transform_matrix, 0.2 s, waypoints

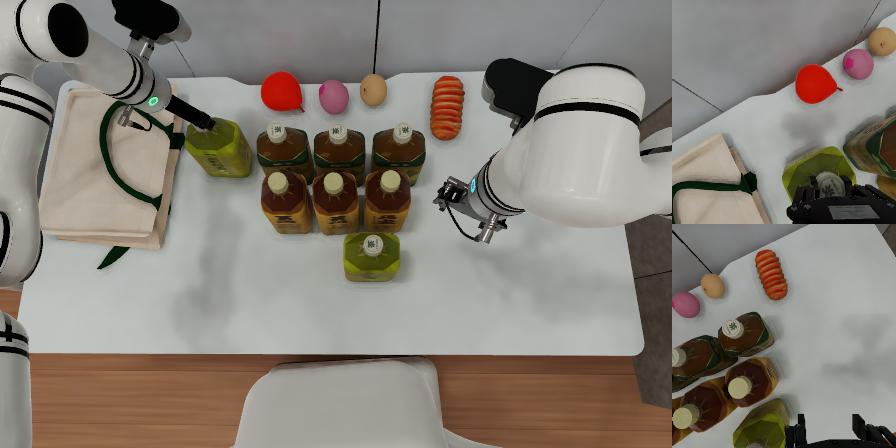R 317 -159 279, 12 -4 -99, -45 -89 -2, 53. L 515 249 192, 22 -13 -97, -52 -86 0, 29. Camera 155 -6 848, 25 4 -97, -1 -100 -4
right matrix: 0.886 -0.449 0.119 0.317 -0.448 -0.893 -0.038 -0.159 0.123 -0.020 -0.992 0.279; gripper: 0.053
left matrix: 0.827 -0.516 0.223 0.515 -0.499 -0.857 -0.130 0.249 0.258 -0.004 -0.966 0.192; gripper: 0.029

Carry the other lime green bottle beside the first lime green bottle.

right matrix: 0.872 -0.464 0.156 0.335 -0.460 -0.886 -0.064 -0.224 0.168 -0.017 -0.986 0.285; gripper: 0.054
left matrix: 0.831 -0.511 0.220 0.513 -0.494 -0.860 -0.131 0.251 0.256 0.000 -0.967 0.205; gripper: 0.001
